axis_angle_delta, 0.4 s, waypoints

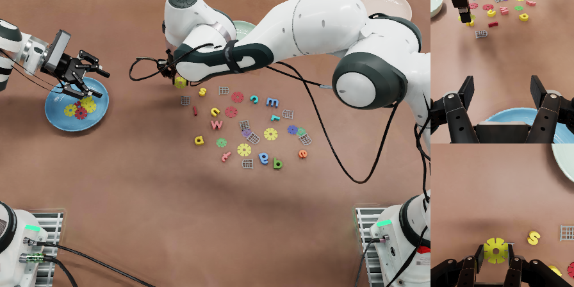R 464 86 75, 4 9 -100, -5 -99 -9, 39. L 426 311 111, -19 -84 -51, -97 22 -1, 70. Camera -214 -5 1083, 42 -1 -91, -2 -100 0

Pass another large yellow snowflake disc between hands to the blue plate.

right position: -4.1 0.3 4.8; rotation: 0.82 0.11 -0.56 7.6; gripper: 0.0
left position: -1.1 -6.4 2.1; rotation: -0.90 0.41 0.14 3.2
